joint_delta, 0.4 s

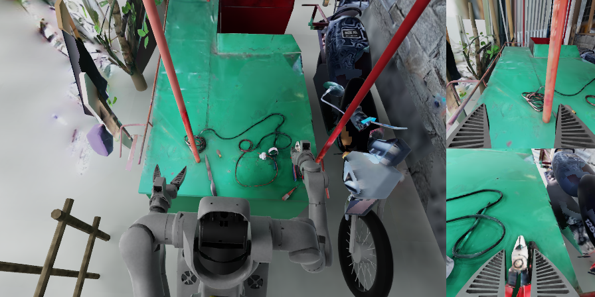R joints -62 -24 13 -125 25 -69 -3, 551 -372 30, 73 -6 -68, 1 -100 9, 46. L joints 127 -17 -6 -163 4 17 -20, 338 250 177, 93 -2 -37, -1 -100 3, 118. Camera -158 -4 1291, 48 2 -88, 5 -100 1

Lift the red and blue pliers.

R501492497510515510491454
